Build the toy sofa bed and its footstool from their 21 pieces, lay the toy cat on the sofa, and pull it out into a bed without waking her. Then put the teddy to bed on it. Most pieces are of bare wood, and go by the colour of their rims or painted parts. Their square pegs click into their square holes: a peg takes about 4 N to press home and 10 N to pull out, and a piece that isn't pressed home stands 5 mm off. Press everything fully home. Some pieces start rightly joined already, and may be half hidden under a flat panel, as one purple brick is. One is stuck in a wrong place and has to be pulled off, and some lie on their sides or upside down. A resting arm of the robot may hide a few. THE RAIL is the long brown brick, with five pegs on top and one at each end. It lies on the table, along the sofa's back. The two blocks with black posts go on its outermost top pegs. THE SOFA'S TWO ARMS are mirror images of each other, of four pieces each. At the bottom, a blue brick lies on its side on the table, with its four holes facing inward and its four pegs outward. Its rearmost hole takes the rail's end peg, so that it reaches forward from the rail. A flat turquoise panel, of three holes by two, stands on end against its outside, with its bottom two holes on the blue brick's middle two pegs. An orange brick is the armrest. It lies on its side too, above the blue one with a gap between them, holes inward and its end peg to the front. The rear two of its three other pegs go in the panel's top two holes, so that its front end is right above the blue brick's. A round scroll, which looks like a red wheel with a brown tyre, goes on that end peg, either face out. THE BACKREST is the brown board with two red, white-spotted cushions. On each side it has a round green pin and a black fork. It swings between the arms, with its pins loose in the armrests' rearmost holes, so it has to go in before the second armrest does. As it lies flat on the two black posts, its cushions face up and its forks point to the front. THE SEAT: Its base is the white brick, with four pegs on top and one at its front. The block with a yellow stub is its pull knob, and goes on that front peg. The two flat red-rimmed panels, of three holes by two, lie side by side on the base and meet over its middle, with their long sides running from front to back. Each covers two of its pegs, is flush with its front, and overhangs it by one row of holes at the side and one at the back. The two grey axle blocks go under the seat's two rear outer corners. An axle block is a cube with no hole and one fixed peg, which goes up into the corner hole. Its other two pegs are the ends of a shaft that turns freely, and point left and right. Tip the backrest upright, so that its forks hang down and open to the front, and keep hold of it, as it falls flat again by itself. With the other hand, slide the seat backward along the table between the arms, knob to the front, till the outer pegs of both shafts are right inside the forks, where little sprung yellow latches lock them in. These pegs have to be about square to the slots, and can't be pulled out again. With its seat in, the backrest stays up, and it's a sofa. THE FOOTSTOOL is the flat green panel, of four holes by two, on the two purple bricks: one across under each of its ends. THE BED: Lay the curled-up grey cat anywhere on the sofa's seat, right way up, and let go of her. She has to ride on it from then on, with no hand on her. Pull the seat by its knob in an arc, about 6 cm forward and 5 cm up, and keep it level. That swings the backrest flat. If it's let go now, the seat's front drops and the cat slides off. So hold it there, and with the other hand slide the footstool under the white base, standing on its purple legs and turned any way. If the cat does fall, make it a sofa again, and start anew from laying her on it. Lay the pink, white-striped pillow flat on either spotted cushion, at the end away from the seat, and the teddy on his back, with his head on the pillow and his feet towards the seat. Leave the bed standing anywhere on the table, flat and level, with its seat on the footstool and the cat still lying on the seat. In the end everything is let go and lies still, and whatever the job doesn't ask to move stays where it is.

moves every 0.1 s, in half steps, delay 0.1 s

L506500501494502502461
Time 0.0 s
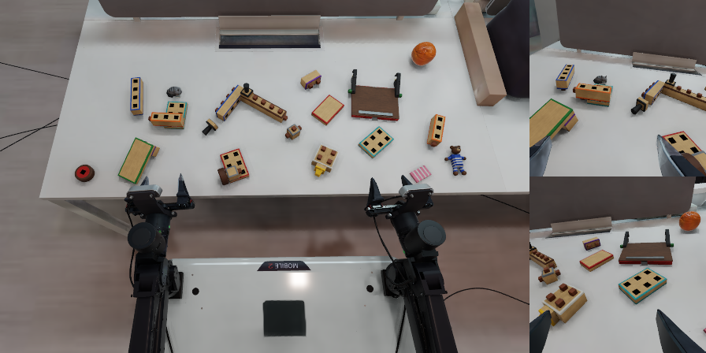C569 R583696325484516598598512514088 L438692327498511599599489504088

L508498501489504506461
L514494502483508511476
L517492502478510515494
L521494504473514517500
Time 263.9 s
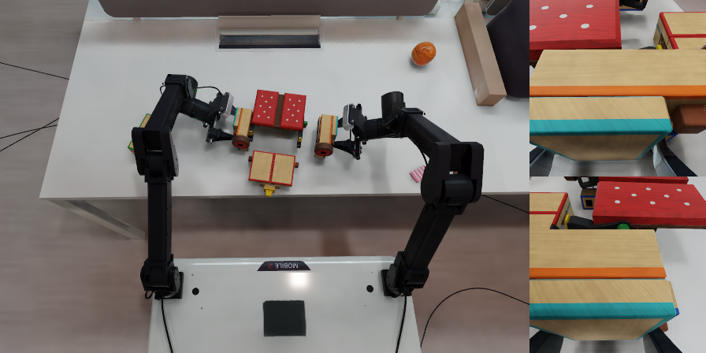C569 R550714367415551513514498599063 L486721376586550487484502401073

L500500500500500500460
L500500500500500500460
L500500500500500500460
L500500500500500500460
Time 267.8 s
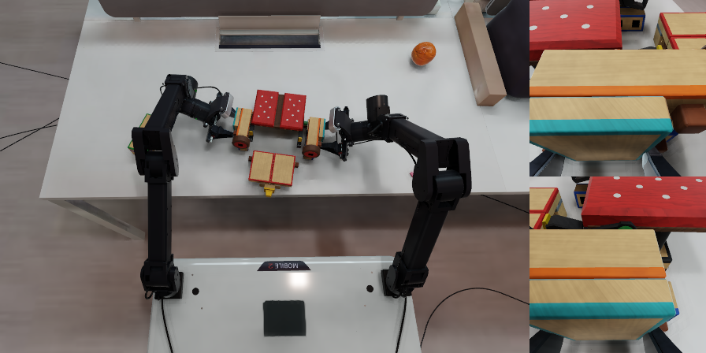C569 R542720368415551513514498599063 L486721376586550487484502401063

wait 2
R496500501
R493500501
R491500502
R491500502
R496500501
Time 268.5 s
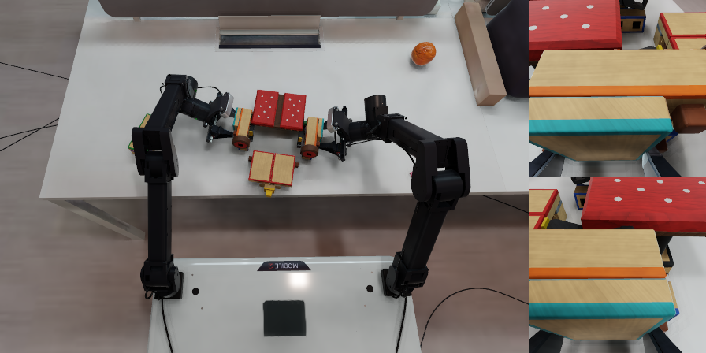C569 R541720368415551513514498599063 L486721376586550487484502401063

hold
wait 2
R487492497503496503490 L512496496499502496490
R475486494505492506490 L524492491499504493490
R477486493503494507490 L524490491499504493490
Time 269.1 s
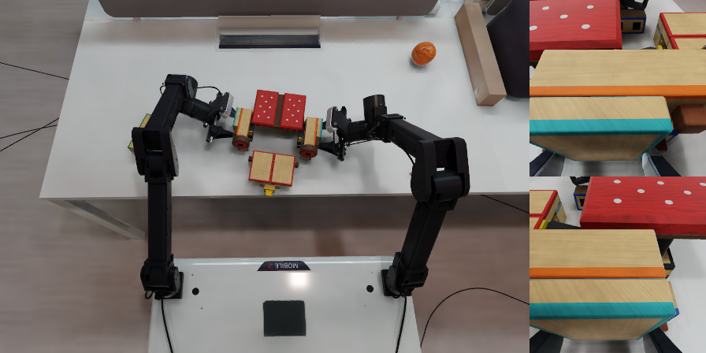C569 R540720368415551513514498599063 L486721376586550487484502401063

R470482491506490511490 L531488488498504491490
R464478488507488512490 L538486487500506490490
R462476487508486514490 L543484486500508487490
R463476486507486515490 L544482485500508487490
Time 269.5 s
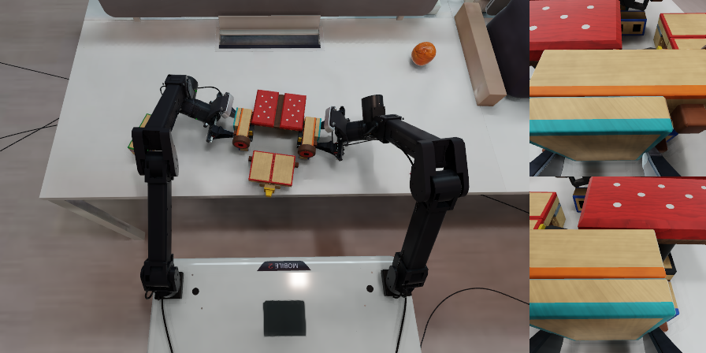C569 R539720368415551513514498599063 L486721376586550487484502401063

R459472484507484515490 L547480482500508487490
R455470482508482517490 L553478480500508484490
R449466482509480518490 L558478479500510484490
R445464480511480520490 L562476478499510483490
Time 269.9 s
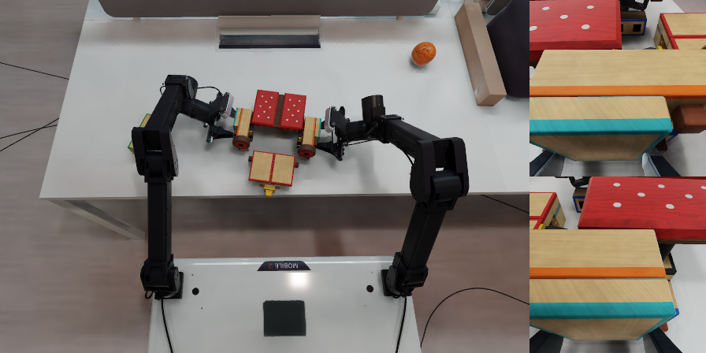C569 R539720368415551513514498599063 L486721376586550488485502401063

R445464480511480520490 L562474478499510483490
R445464480511480520490 L562476478499510483490
R445464480511478520490 L562476478499510483490
R445464480511478520490 L562476478499510483490
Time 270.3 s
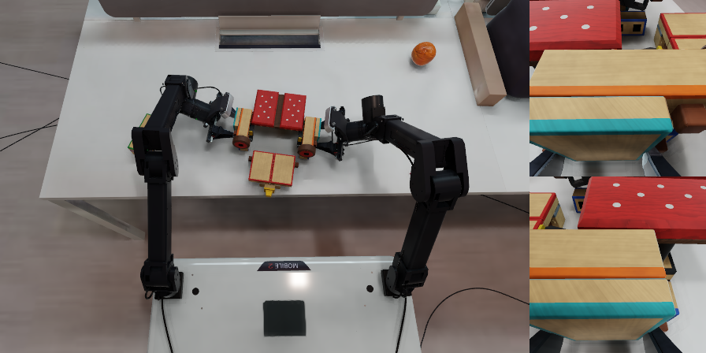C569 R539720368415551513514498599063 L486721376586550488485502401063

R445464480509478518490 L562476478499510483490
R445464480509478518490 L562476478499510483490
R444464478511478520490 L562476478499512483490
R444464478511480520490 L562476478499512483490
R445464480511480520490 L562474478499510483490
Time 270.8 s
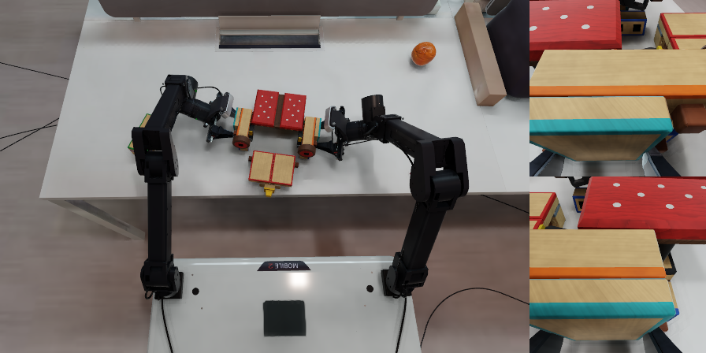C569 R539720368415551513514498599063 L486721376586550488484502401063

R445464480511480520490 L561474477499510483490
R447464479511478520490 L561476477499510483490
R465474485507486512490 L540482486498506488490
R484486493503492507490 L518490493499502493490
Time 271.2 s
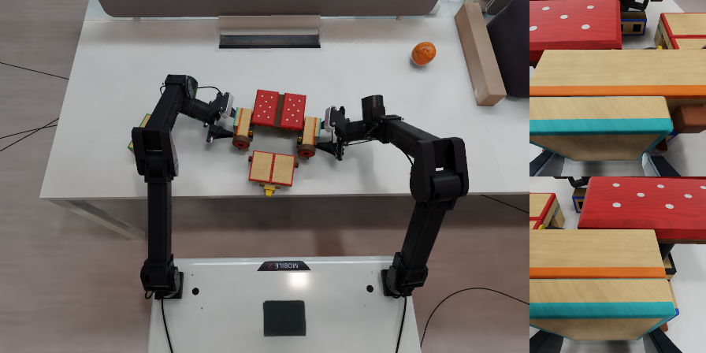C569 R539720368415550513514498599063 L486721376586550488485502401063

R493492498503496503490 L506494498500500497490
R504498502500500500490 L494500502500498500490
L496500501
hold
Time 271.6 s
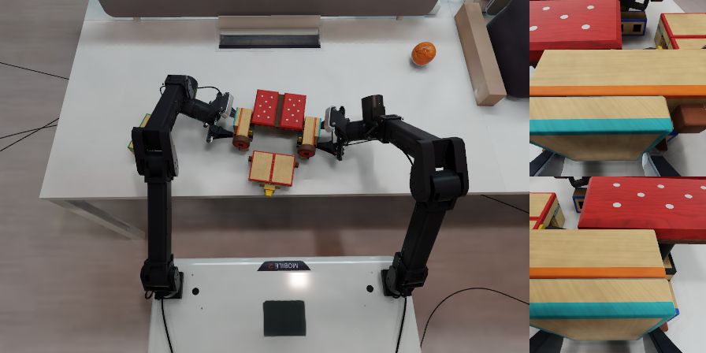C569 R539720368415551513514498599063 L486721376586550488485502401063

R503498500500500500514 L499500498500500500514
R503498500500500500509 L500500500500500500509
R500498500500500500506 L500500500498500501506
R500504497
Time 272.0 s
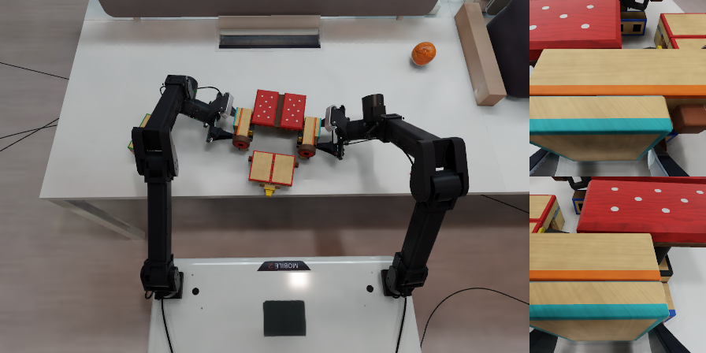C569 R539719369414550513514498599072 L486721376586550488485502401072

R500504497
R500504497
R500504497
hold
R517486496 L481492502
